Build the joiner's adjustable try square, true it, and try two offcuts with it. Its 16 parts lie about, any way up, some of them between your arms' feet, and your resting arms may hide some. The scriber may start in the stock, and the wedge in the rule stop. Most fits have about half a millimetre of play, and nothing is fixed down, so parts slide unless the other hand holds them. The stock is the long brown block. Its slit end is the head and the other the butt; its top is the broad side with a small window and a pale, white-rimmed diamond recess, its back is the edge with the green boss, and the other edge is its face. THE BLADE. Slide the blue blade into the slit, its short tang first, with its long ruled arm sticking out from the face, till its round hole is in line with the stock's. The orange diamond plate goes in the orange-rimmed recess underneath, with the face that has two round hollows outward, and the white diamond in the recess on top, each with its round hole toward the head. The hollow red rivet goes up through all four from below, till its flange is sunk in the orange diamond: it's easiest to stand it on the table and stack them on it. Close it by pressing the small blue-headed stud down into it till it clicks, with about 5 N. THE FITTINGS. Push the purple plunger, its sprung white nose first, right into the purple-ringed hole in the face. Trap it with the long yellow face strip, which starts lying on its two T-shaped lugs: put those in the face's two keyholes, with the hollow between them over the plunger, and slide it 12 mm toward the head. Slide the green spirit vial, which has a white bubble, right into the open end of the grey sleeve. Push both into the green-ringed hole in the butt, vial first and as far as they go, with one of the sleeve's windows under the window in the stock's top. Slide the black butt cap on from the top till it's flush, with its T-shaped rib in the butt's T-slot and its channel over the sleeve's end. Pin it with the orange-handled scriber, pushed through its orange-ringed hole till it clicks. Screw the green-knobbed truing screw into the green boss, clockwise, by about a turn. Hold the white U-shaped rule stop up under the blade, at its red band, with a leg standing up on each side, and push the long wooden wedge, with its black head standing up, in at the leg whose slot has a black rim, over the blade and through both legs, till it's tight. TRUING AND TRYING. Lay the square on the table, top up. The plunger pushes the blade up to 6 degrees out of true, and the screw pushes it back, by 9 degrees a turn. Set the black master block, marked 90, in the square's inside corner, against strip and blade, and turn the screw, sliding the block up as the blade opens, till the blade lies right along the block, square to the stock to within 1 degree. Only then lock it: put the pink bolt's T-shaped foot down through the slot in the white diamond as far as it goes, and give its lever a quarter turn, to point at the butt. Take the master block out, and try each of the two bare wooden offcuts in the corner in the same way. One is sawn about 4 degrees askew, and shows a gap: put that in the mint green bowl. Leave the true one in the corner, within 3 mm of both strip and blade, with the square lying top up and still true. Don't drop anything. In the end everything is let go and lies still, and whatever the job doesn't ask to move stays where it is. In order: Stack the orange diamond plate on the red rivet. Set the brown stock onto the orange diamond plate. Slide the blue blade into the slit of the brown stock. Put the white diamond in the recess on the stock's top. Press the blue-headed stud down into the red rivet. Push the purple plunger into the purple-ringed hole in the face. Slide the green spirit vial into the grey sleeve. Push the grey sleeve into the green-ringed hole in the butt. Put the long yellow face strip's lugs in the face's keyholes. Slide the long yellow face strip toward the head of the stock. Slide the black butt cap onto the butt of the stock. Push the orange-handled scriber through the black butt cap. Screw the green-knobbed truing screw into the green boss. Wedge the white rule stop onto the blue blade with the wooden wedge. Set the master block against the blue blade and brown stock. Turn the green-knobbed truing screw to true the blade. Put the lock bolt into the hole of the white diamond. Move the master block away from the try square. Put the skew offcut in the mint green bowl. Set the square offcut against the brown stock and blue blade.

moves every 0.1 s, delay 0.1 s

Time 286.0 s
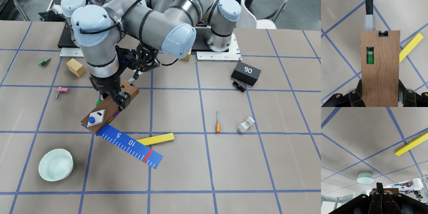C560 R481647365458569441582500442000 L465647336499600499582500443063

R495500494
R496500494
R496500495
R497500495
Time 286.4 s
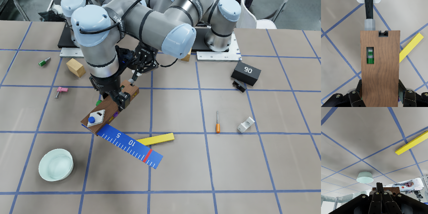C560 R480647364458569441582500442000 L465647336499600499582500443063

R497501495
R497501496
R497501496
R497501497
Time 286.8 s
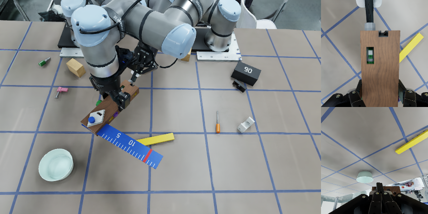C560 R479647362458569441582500442000 L465647336499600499582500443063

R498500497
R498500497
R498500497
R498500497
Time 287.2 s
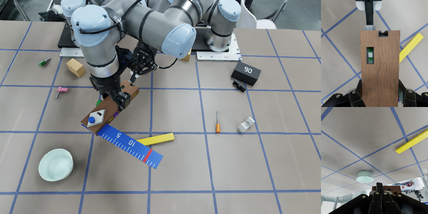C560 R478647362458569441582500442000 L465647336499600499582500443063

R498500497
R497500497
R497500497
R497500496
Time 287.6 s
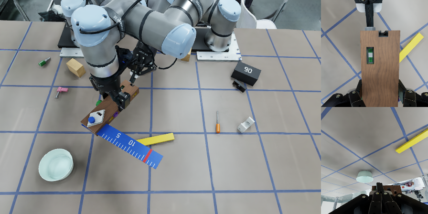C560 R478647361459570441582500442000 L465647336499600499582500443063

R497500497
R498500497
R498500498
R500500500 L501500502
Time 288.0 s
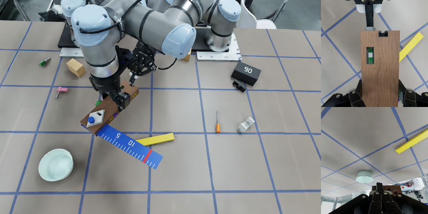C560 R478647361459570441582500442000 L465646335499600498582500443063

L501501502
L501501502
L501501502
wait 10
R499500505499499497540
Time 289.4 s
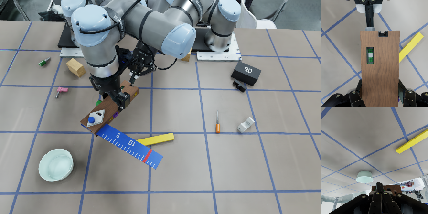C560 R478647361459570441582500442000 L465646336499600498582500443063

R498500511497498493540
R497500516496497490540
R497499516496497490540
R493499516494497486539
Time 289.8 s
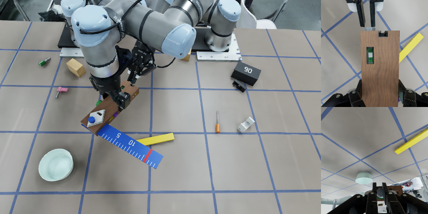C560 R478647363462570440582495443021 L466647336499600499582500443063

R489499515493496483525
R489499512493496484513
R487499512492495481513
R486498512491495479500
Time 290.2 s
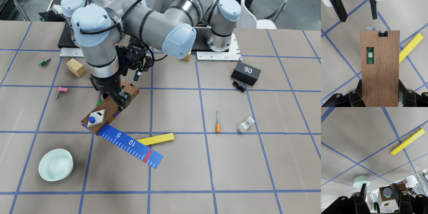C560 R476647366473571435583482446053 L466647336499600499582500443063

R488498510492496482500
R487498510491495480500
R486498509490495478500
R485498507489494475500
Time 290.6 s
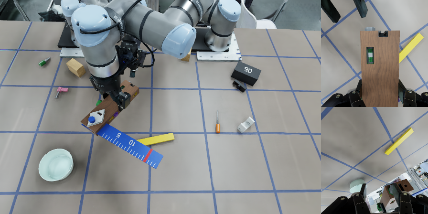C560 R473647369487570429580466451053 L466647336499600499582500443063

R484497506488493473500
R485496502487493472500
R487496499487493472500
R489495495486493472500
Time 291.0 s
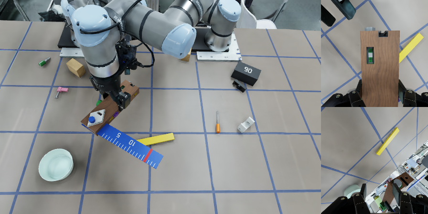C560 R468647370508562422571442461053 L466647336499600499582500443063

R490495491486493471500
R492496487487493472500
R493495483487493472500
R495496486490494478500
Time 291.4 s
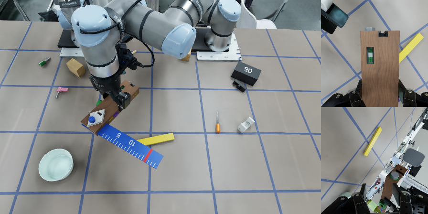C560 R466646367526549417557422472053 L466647336499600499582500443063

R496496484490495480500
R497497484491495481500
R498497483492495482500
R498498483492495482500
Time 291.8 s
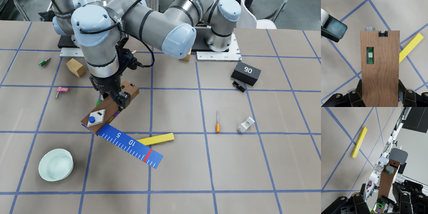C560 R465646363537536414543412481053 L466647336499600499582500443063

R498498483493496483500
R498498484493496484500
R498498485494497486500
R498498486494497487500
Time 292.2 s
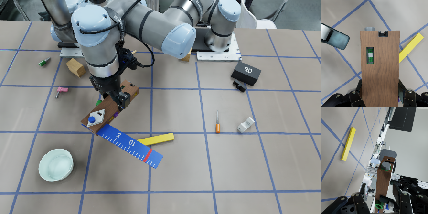C560 R465645359544525414531406488053 L466647336499600499582500443063

R499498488495497488500
R499499489495497489500
R499499490495497490500
R499499490496497491500
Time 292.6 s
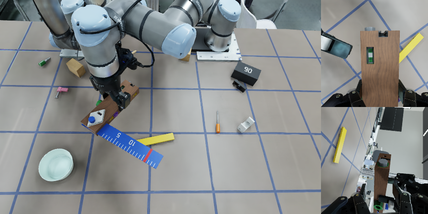C560 R465645356548518414523403493053 L466647336499600499582500443063

R499499491496498492500
R499499492497498493500
R499499493497499493500
R499499494497499494500
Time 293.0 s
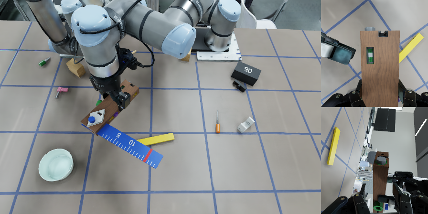C560 R464645354551511415515401497053 L466647336499600499582500443063

R499499494498499494500
R500499495498499495500
R500500495498499495500
R500500495498499496500
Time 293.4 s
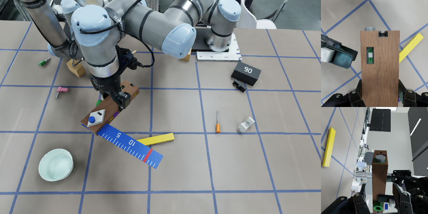C560 R464644353552507415511401498053 L466647336499600499582500443063

R500500496498499496500
R499499496498499496500
R499499496498499496500
R499499496498499496500
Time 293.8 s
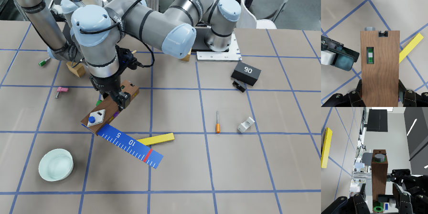C560 R464644352553504415508400500053 L466647336499600499582500443063

R499499496498499496500
R500500496498499496500
R500500496498499496500
R500500496499499496500
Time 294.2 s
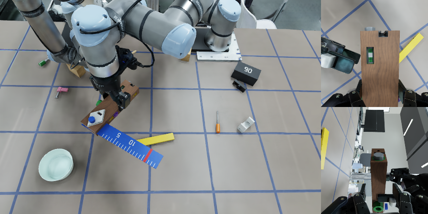C560 R464644351553501415504400502053 L466647336499600499582500443063

R500500496499499497500
R500499497
R500499498
hold
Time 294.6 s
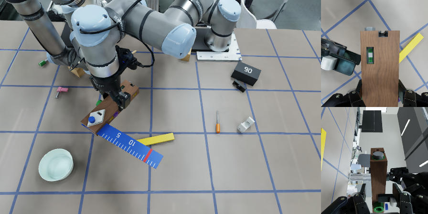C560 R464644350554499416502400503053 L466647336499600499582500443063

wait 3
R502501498
R504501496
R504501495
R506501494
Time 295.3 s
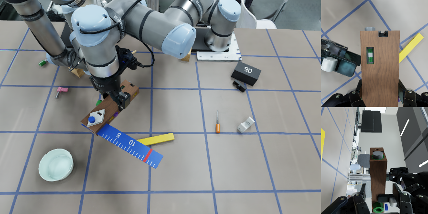C560 R464644349554498416501400503053 L466647336499600499582500443063

R506501494
R506501494
R506501494
R506501494
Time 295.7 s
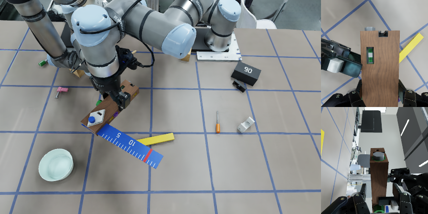C560 R466644348554498416501400503053 L466647336499600499582500443063

R505501494
R505501495
R504500495
R504500496
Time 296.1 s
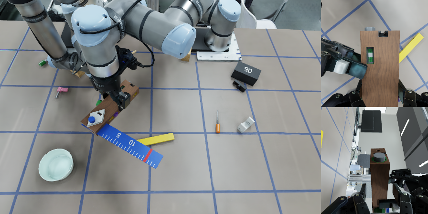C560 R467644346554498416501400503053 L466647336499600499582500443063

R504500496
R503500496
R503500496
R503500496
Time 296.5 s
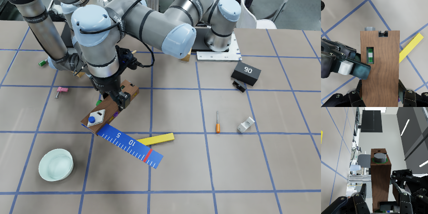C560 R468645345554498416501400503053 L466647336499600499582500443063

R502500497
R502500498
R502500498
R503500497
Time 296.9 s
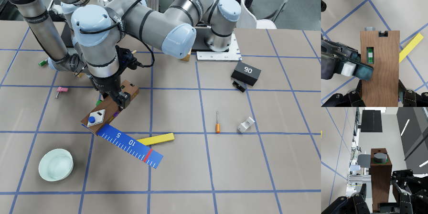C560 R468644344554498416501400503053 L466647336499600499582500443063

R503500497
R503499497
R503499497
R502499497
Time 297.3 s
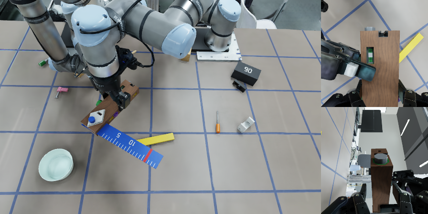C560 R469645344554498416501400503053 L466647336499600499582500443063

R502499498
R501499499
hold
hold
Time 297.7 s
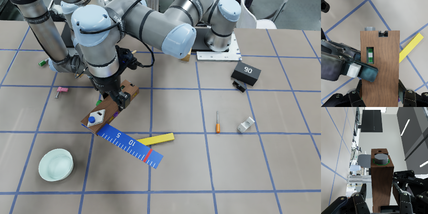C560 R469645343554498416501400503053 L466647336499600499582500443063

hold
R500499500500500501460
R500499500500500501460
R500499500500500500460
hold
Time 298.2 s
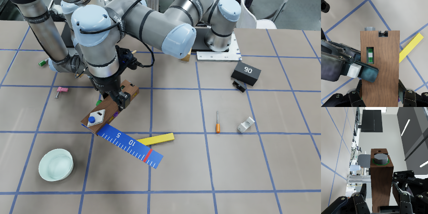C560 R469644343554499416502400503039 L466647336499600499582500443063

R500500500500500500461
R500500500500500500469
R500500500500500500469
R500500500500500500469
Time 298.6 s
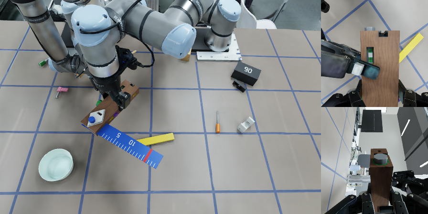C560 R469644343554499416502400503031 L466647336499600499582500443063

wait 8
L500500500500500500525
L500500500500500500525
L500500500500500500525
L500500500500500500525
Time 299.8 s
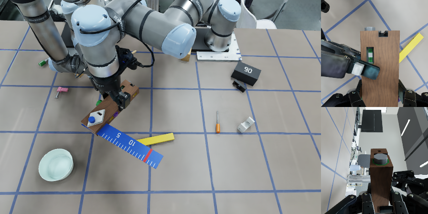C560 R469644343554499416502400503031 L466647336499600499582500443068

L500500500500500500519
hold
hold
hold
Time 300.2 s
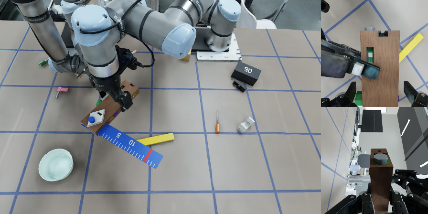C560 R469644343554499416502400503031 L466647336499600499582500443088

L500487500
L500475500
L500463500
L500454500
L500462500
L500472501
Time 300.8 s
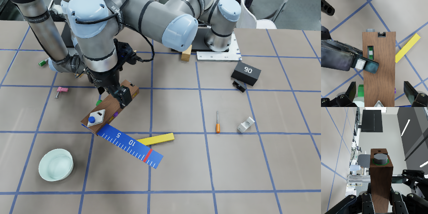C560 R469644343554499416502400503031 L465640336499600499582500443088

L500483501
L500491501
L500495501
L500496501
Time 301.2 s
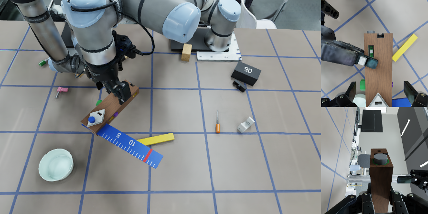C560 R469644343554499416502400503031 L465635336499600499582500443088

L500497501
hold
hold
hold
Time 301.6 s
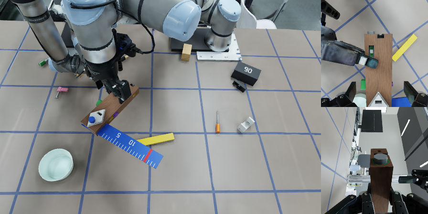C560 R469644343554499416502400503031 L465634336499600499582500443088

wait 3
L503501499500498500500
L509500497500493500500
L519498495500486500500
L531496492500477500500
L542495490501468500500
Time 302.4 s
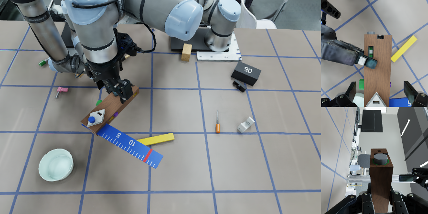C560 R469644343554499416502400503031 L468633335499600499586500449088

L552493488501460500500
L560493488501453500500
L565492489501448500500
L568493491500446500500
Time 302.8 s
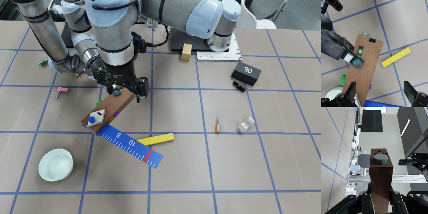C560 R469644343554499416502400503031 L479632333500600499597500475088

L568493493500445500500
L567494496500447500500
L562495498500450500500
L555496499500456500500
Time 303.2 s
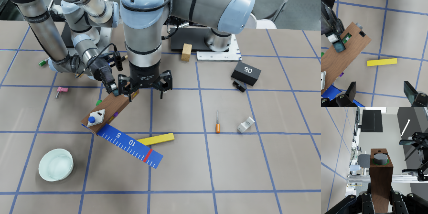C560 R469644343554499416502400503031 L497630331500600499597500525088

L546497500500463500500
L534498501500473500500
L522499501500482500500
L513500501500490500500
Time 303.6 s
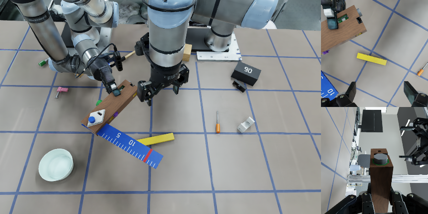C560 R469644343554499416502400503031 L506629331500600499587500550088

L507500500500494500500
L504500500
L502501500
L502501500
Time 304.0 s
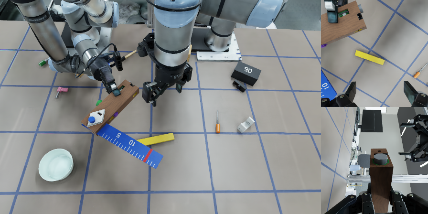C560 R469644343554499416502400503031 L508629331501600499583500556088

hold
hold
L500502499
L498508497500496500500
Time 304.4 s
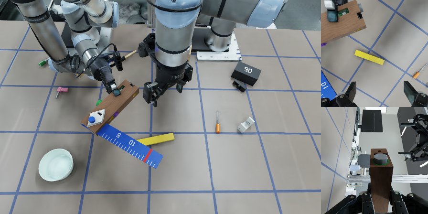C560 R469644343554499416502400503031 L509629331501600499582500557088

L497517494500491501500
L495529491501485501500
L493542488501479501500
L491553486501473500500
L490563485501468500500
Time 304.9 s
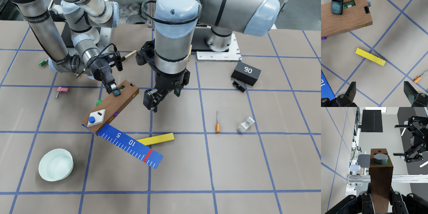C560 R469644343554499416502400503031 L508635329500600499576501566088

L489571486500464500500
L488577488500461500500
L488582490500458500500
L489584492501457500500
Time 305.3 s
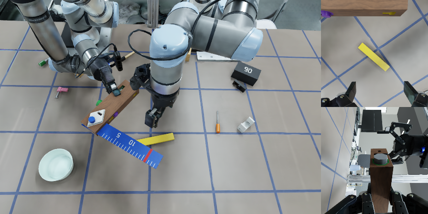C560 R469644343554499416502400503031 L506650325500600499553501585088

L490585495501457500500
L491583498501457501500
L492580501501459501500
L493574503501462500500
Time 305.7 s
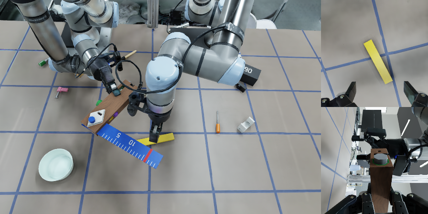C560 R469644343554499416502400503031 L503670323500600499520501598088

L494567505501465500500
L495558505501470500500
L496548506500476500500
L497535505500482500500
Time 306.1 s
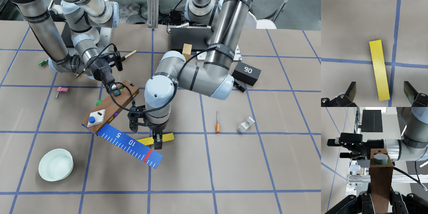C560 R469644343554499416502400503031 L502688324500600500487500599088

L498523504500489500500
L498514503500494500500
L498508502
L498505501
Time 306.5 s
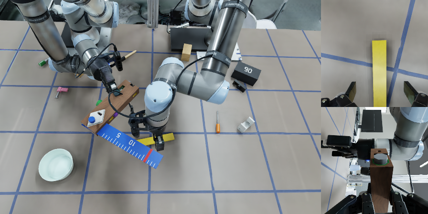C560 R469644343554499416502400503031 L502693325500600500477500597088

L498504501
L499503501
L499502501
hold
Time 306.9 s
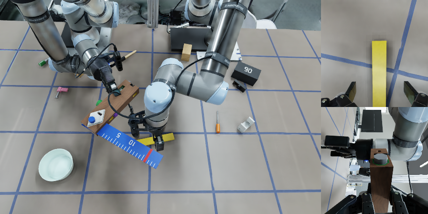C560 R469644343554499416502400503031 L502694325500600500477500597088

hold
hold
hold
L500501500500500500462
L500503500500500500462
